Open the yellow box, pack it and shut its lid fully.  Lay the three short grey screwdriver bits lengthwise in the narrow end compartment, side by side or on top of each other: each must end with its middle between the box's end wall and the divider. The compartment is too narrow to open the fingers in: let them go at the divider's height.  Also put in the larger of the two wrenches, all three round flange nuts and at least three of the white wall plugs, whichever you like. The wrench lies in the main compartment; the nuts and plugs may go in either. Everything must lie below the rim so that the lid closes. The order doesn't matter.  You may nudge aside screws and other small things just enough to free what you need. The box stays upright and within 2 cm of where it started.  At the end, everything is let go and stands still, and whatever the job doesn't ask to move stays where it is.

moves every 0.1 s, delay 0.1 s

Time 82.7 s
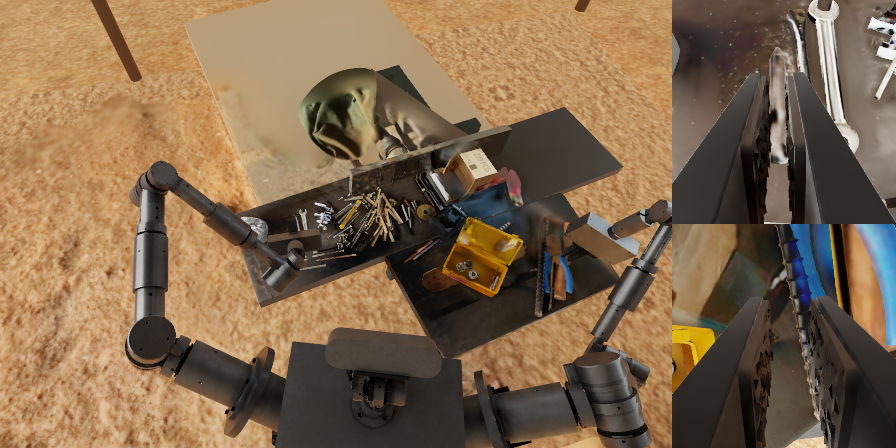C558 R665777395477596513583527451012e656761319 L465791422487572569598500519005e402684391

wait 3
L505501501500501499500e502500500
L520504504500503498500e511502502
L542507508500505496500e524505503
L564509509499508494500e537508503
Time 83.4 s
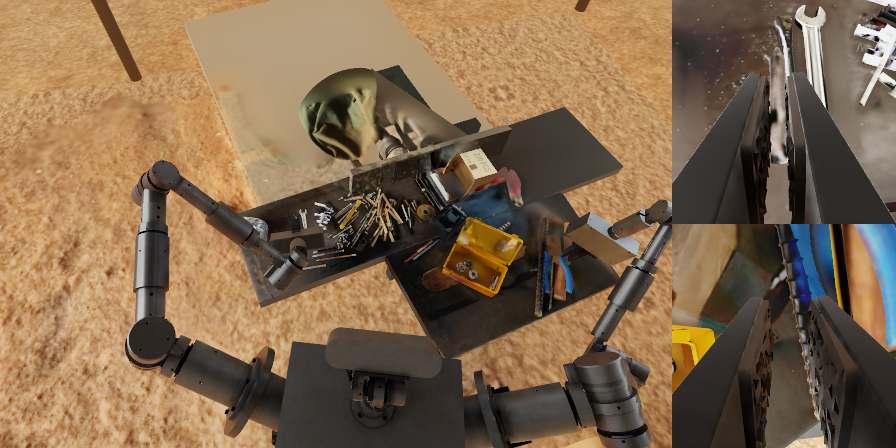C558 R665777395477596513583527451012e656761319 L470791423490572569599498517005e406684391

L583510508499510493500e547510502
L599510504499511492500e557512499
L609508498499513490500e561513494
L621505488499515489500e565513489
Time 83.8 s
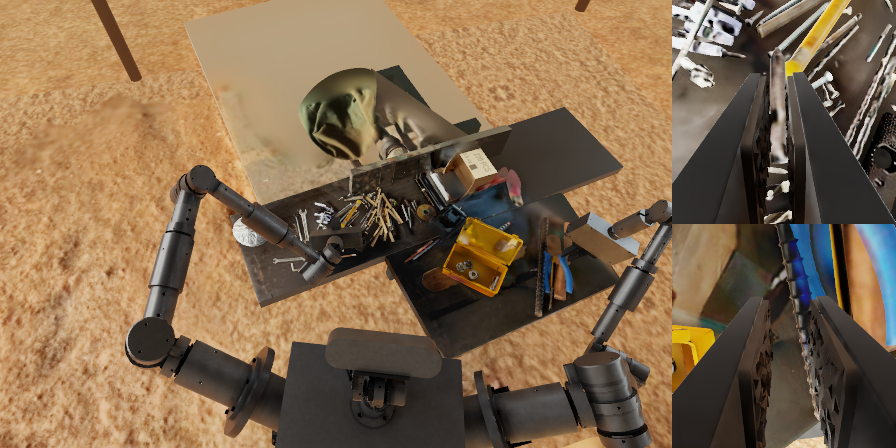C558 R665777395477596513583527451012e656761319 L507795426508573568599487502005e426689391

L626501477498516489500e568515482
L628497465498517488500e567515476
L624494455498517488500e564515471
L615492447498516489500e560515467
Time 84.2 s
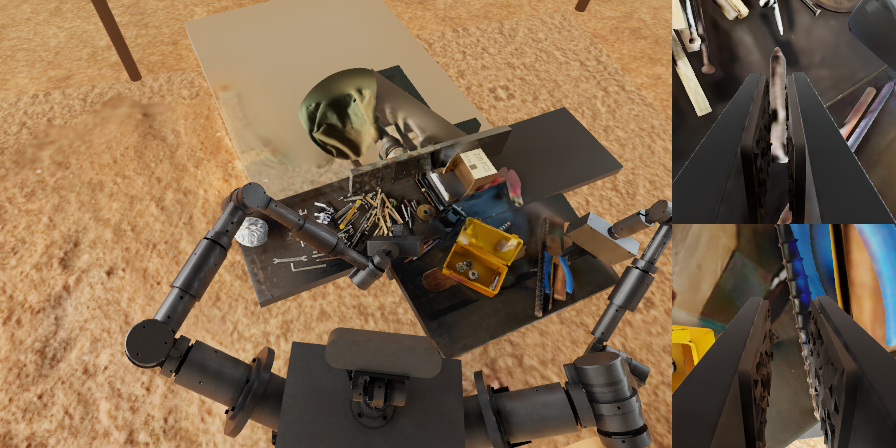C558 R665777395477596513583527451012e656761319 L559795416536571561593469480005e452695383

L605490442497515489500e553515464
L591490440497515491500e545514464
L573491444498513492500e536512467
L559491451498510493500e529510470
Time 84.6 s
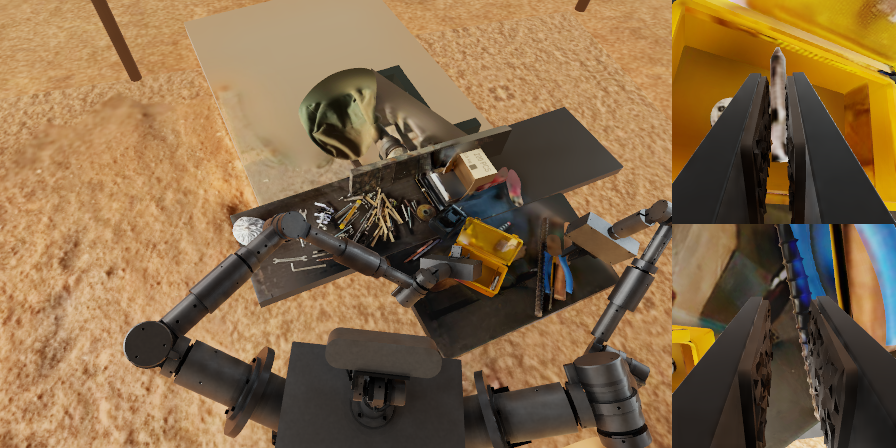C558 R665777395477596513583527451012e656761319 L601790393558566548581455462005e473701370

L541493462499507495500e521508477
L522497476499505498500e512505487
L509499491e504502495
L502500497
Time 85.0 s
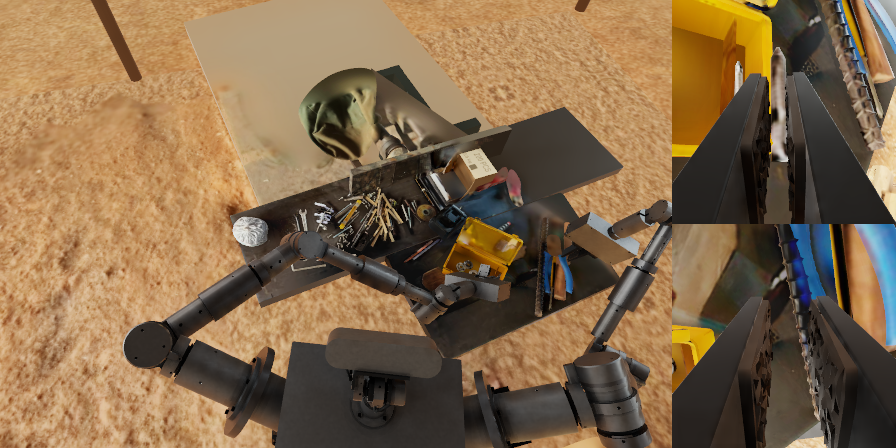C558 R665777395477596513583527451012e656761319 L616789378567563540574450455005e482704361

hold
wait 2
L502504502
L503508505
L503509506
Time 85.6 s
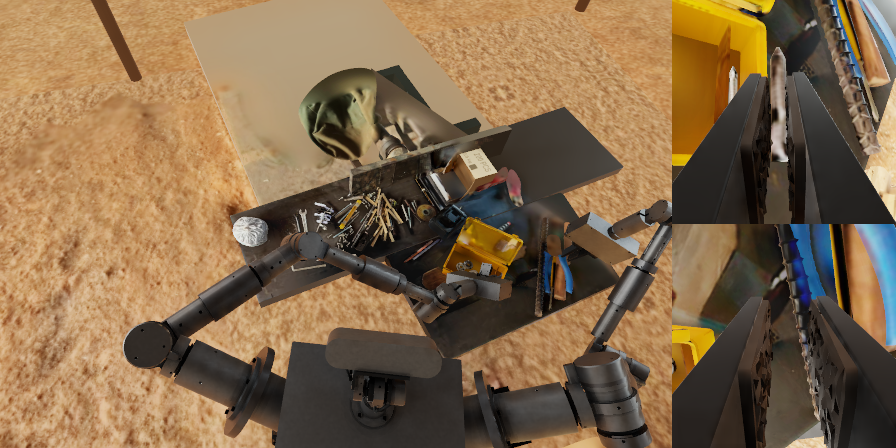C558 R665777395477596513583527451012e656761319 L617788380567562541574449456005e482704360

L503509507
L503510505
L503510505
L503510506
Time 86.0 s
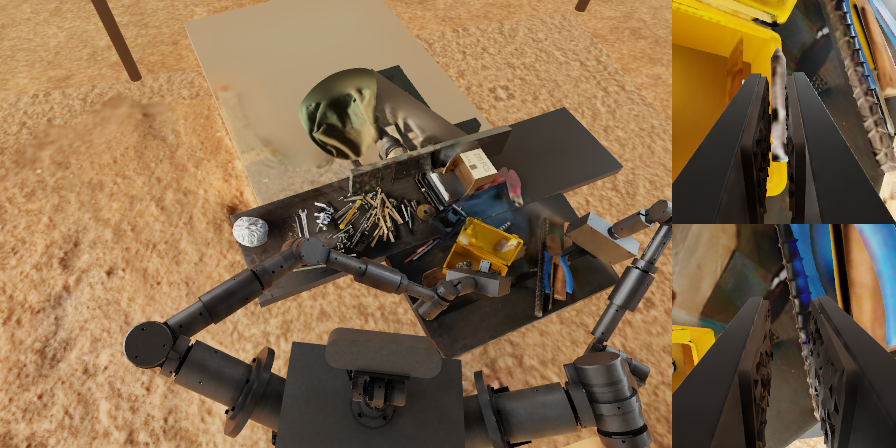C558 R665777395477596513583527451012e656761319 L618792383567562541574449456005e483707359

L503509505
L503510505
L503510505
L502506503
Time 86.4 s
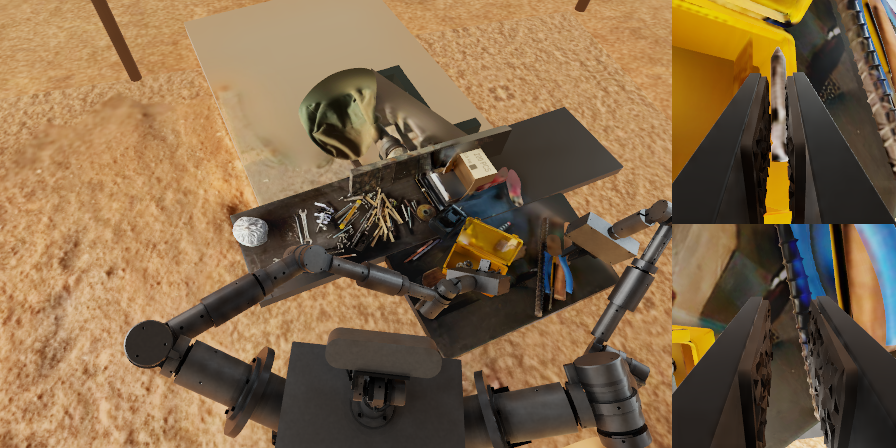C558 R665777395477596513583527451012e656761319 L619796386567562541574449456005e484711356

L501502500
L500500499500500500514
L500500500500500500507
hold
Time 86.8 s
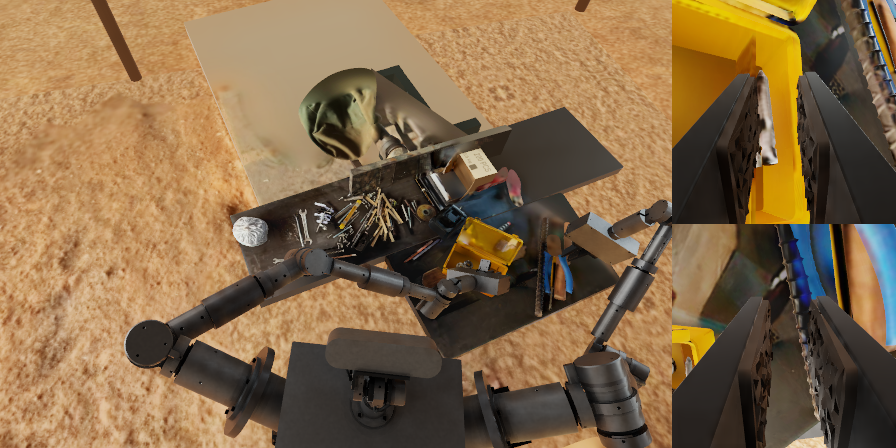C558 R665777395477596513583527451012e656761319 L620797386567562541574449456014e484712355

hold
hold
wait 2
L499495500
L499489500
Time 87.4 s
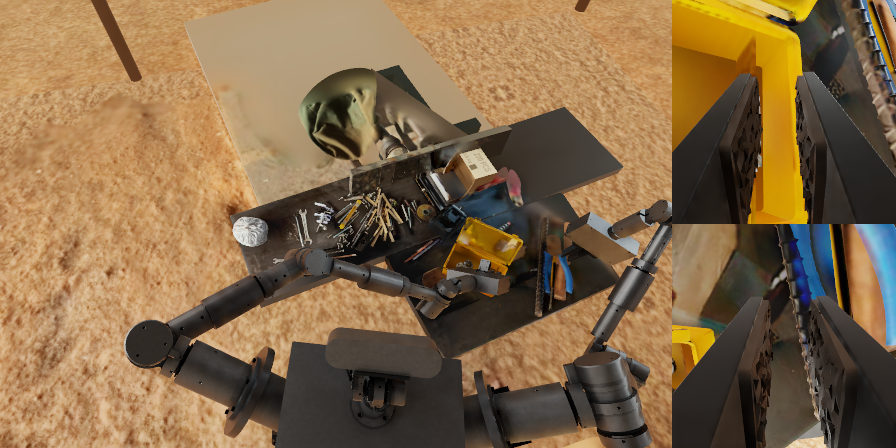C558 R665777395477596513583527451012e656761319 L620797386567563541574450456012e484712355

L499488498500500500523
L498487496501499499523
L497488496501499499507
L497489494
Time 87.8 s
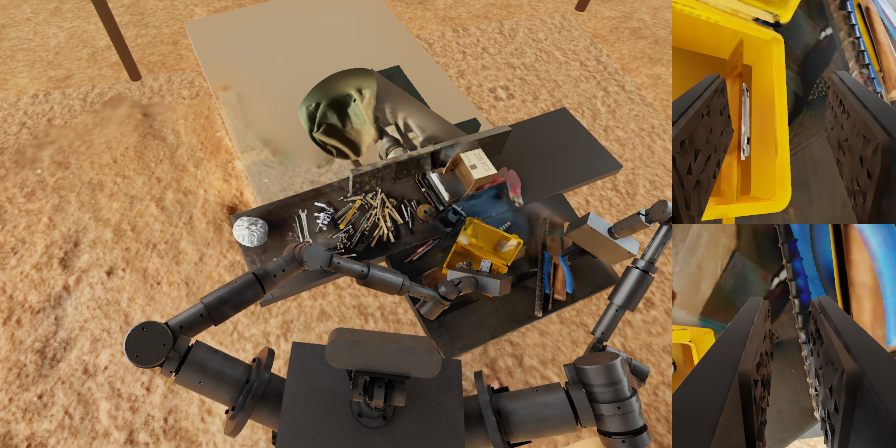C558 R665777395477596513583527451012e656761319 L619793383567562541574449456035e484708357

L497488495
L496488495e499485505
L497488494e499485505
L497488495
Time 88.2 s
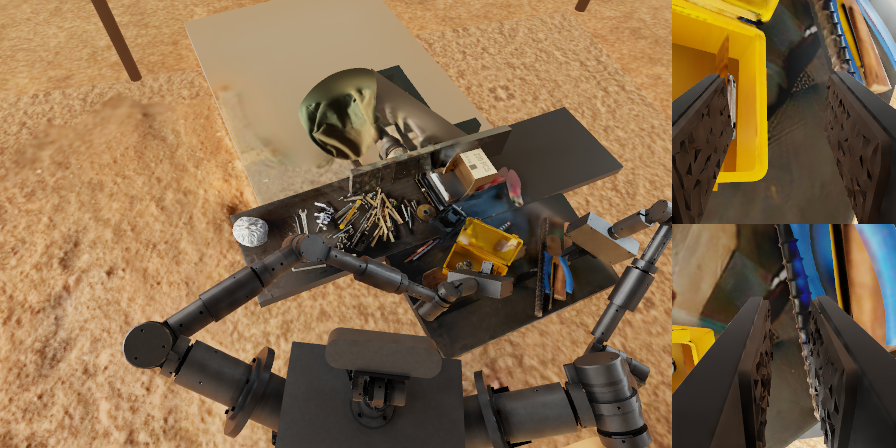C558 R665777395477596513583527451012e656761319 L618788380567562541574449456035e483704360

L496489495
L497489494
L499493497
L500497499
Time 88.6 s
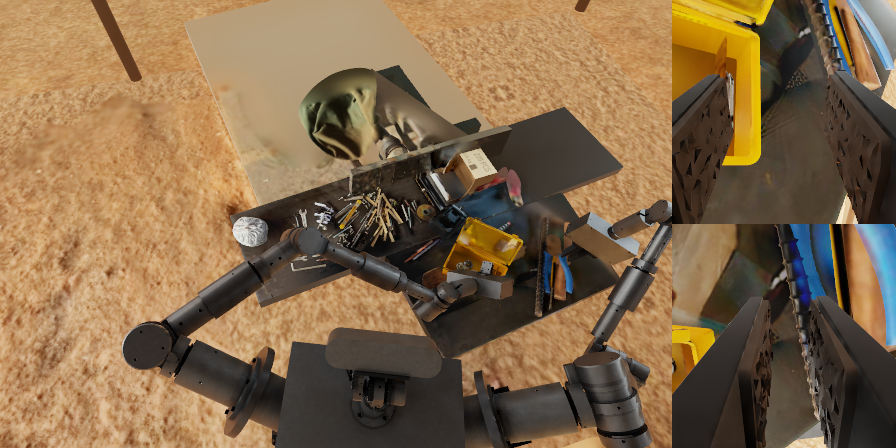C558 R665777395477596513583527451012e656761319 L616784378567562541574450455035e482700361

hold
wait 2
L495501506500499501500e497498503
L480503524501496503500e490495512
L458506546502492505500e479492522
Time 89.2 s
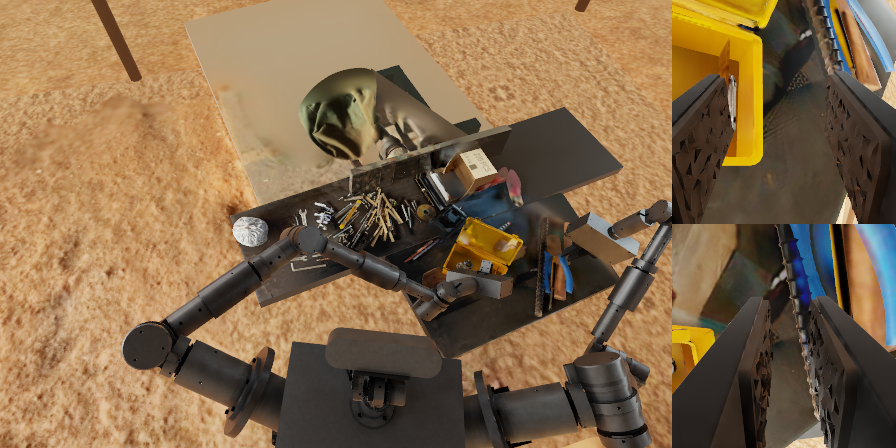C558 R665777395477596513583527451012e656761319 L614784380566563542575450456035e480699363

L437509562503489507500e468488531
L415511576503485509500e458486536
L395513581503482511500e448485538
L377514579503481513500e440484537
